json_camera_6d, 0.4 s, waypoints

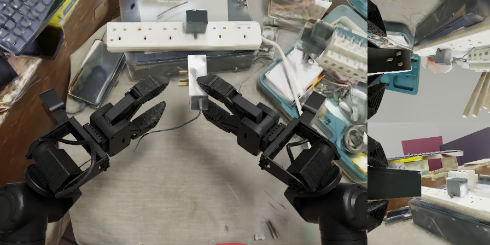R 27 -63 809, -74 -54 39, 4 54 84, 50. L -25 -60 803, 73 -53 44, 13 -52 -84, 76. Camera 933, 7 -31 -95
{"right": {"position": [0.027, -0.063, 0.809], "rotation": [0.668, -0.638, 0.384, 0.040, 0.545, 0.838], "gripper": 0.050}, "left": {"position": [-0.025, -0.060, 0.803], "rotation": [-0.671, -0.672, 0.313, 0.129, -0.522, -0.843], "gripper": 0.076}}

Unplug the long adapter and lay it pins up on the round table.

{"right": {"position": [0.023, -0.052, 0.809], "rotation": [0.647, -0.604, 0.466, -0.050, 0.576, 0.816], "gripper": 0.011}, "left": {"position": [-0.023, -0.047, 0.800], "rotation": [-0.704, -0.599, 0.380, 0.046, -0.573, -0.818], "gripper": 0.076}}
